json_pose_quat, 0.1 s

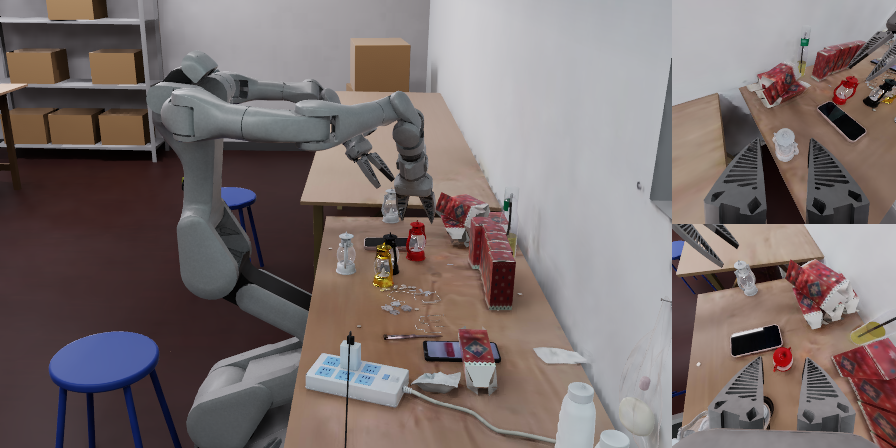R 568 135 136, 10 46 -88, 98 -21 0, 75. L 461 487 136, 62 -32 -72, -47 -88 0, 84. Camera 520 -1768 804, -9 93 -34, 100 10 0
{"right": {"position": [0.568, 0.135, 0.136], "rotation": [0.151, -0.755, -0.610, -0.190], "gripper": 0.075}, "left": {"position": [0.461, 0.487, 0.136], "rotation": [0.089, 0.899, -0.224, 0.365], "gripper": 0.084}}

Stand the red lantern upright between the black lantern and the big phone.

{"right": {"position": [0.568, 0.146, 0.112], "rotation": [0.152, -0.754, -0.610, -0.189], "gripper": 0.077}}
